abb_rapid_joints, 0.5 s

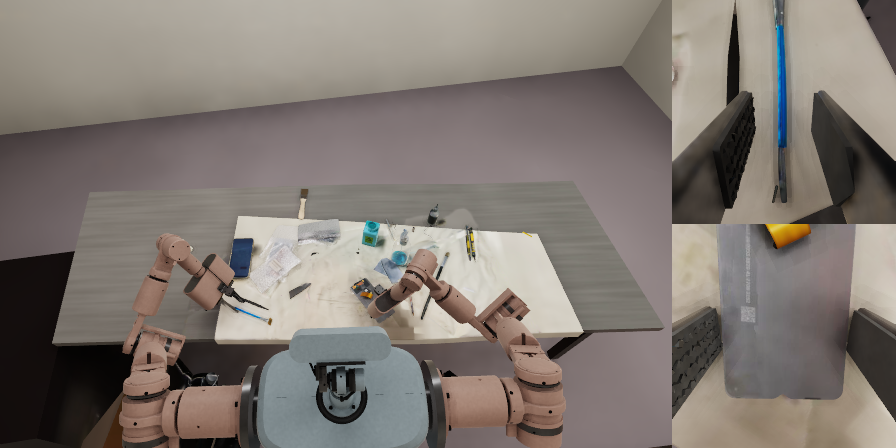R joints -51 79 45 -106 36 107 22, 389 -140 13, 21 17 -96, 56 -83 -3, 71. L joints -122 -67 113 -95 -66 112 76, 401 335 45, -22 -45 -87, -90 43 0, 32. Camera -172 2 1315, 57 0 -82, -3 -100 -2
T_ROB_R: MoveAbsJ [-51.3,78.8,45.0,-106.4,35.5,107.5,22.1], vmax, fine, tool0;
T_ROB_R: g_MoveTo 71.0;
T_ROB_L: MoveAbsJ [-121.6,-67.4,112.6,-95.1,-66.4,111.6,76.2], vmax, fine, tool0;
T_ROB_L: g_MoveTo 31.8;

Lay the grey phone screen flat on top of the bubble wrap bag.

T_ROB_R: MoveAbsJ [-48.3,80.3,45.2,-104.9,37.9,109.7,19.9], vmax, fine, tool0;
T_ROB_R: g_MoveTo 30.1;
T_ROB_L: MoveAbsJ [-123.2,-68.4,113.3,-97.0,-66.7,112.8,71.6], vmax, fine, tool0;
T_ROB_L: g_MoveTo 82.0;
